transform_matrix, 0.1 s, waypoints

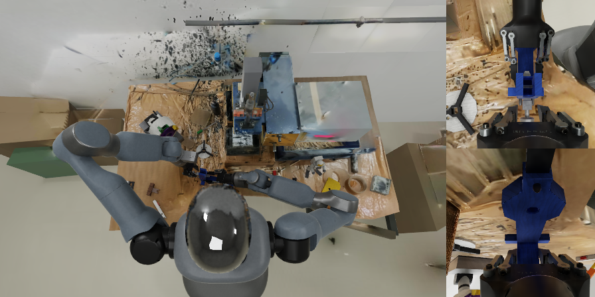R 311 89 29, 20 85 -49, -97 23 0, 34. L 319 127 73, -8 -26 -96, -97 22 2, 33. Camera -16 -15 1283, 36 1 -93, -1 -100 -1
right matrix: -0.113 -0.973 0.200 0.311 -0.478 0.230 0.848 0.089 -0.871 0.000 -0.492 0.029; gripper: 0.034
left matrix: -0.209 -0.975 -0.078 0.319 -0.940 0.222 -0.259 0.127 0.270 0.020 -0.963 0.073; gripper: 0.033

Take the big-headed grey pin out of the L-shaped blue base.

right matrix: -0.114 -0.973 0.200 0.311 -0.478 0.231 0.848 0.089 -0.871 0.001 -0.491 0.029; gripper: 0.018
left matrix: -0.209 -0.975 -0.079 0.318 -0.940 0.222 -0.260 0.126 0.271 0.020 -0.962 0.071; gripper: 0.034
